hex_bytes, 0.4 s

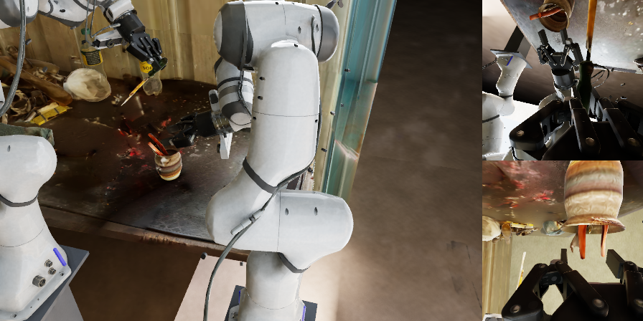R -221 748 1053, -92 39 10, -10 3 -100, 61. L -246 577 1178, 60 64 -48, 45 23 86, 20. Camera 897, 0 62 78, 100 0 0

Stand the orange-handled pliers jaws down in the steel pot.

7219CE3EA90A89F735502513606A14B173E69CEFFE
